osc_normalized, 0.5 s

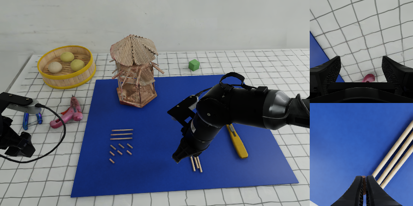R 268 -39 64, 10 9 -99, 64 -77 -1, 3. L 269 396 107, 11 -5 -99, 31 95 -2, 70. Camera 27 60 535, 66 -2 -75, -3 -100 0

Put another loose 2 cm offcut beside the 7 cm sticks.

[0.014, 0.454, 0.015, 0.061, -0.062, 0.090, 1.00, 0.000, 0.000, 0.000, 0.000, 0.000, 0.000, -0.40]
